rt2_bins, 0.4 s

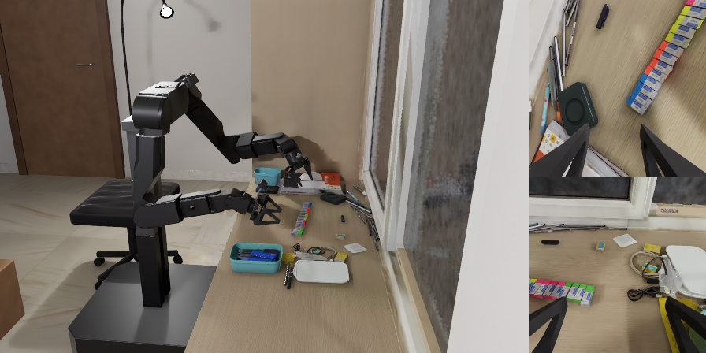R 446 -236 105, 94 -1 -34, 0 -100 3, 99. L 543 127 102, 51 -32 -80, -84 -38 -38, 50. Camera 545 -1772 813, -9 94 -34, 100 9 0

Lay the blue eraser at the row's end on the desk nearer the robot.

0 128 128 128 128 128 128 3 139 118 108 146 151 99 127
